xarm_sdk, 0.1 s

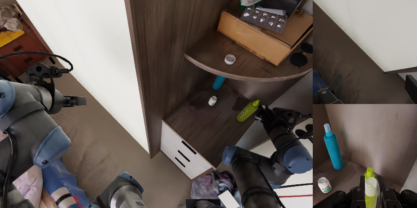R 440 -479 245, 85 -12 -51, -14 -99 -1, 18. L 376 291 415, 46 -1 -89, 1 -100 2, 88. Camera 73 -10 985, 46 1 -89, 1 -100 0
right.set_servo_cartesian([439.9, -478.7, 244.8, -179.3, -59.7, -8.7])
right.set_gripper_position(177)
left.set_servo_cartesian([375.8, 291.4, 415.1, 178.5, -27.5, 1.5])
left.set_gripper_position(850)

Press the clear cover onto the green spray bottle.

right.set_servo_cartesian([440.6, -478.3, 244.6, -179.3, -59.7, -8.8])
right.set_gripper_position(3)
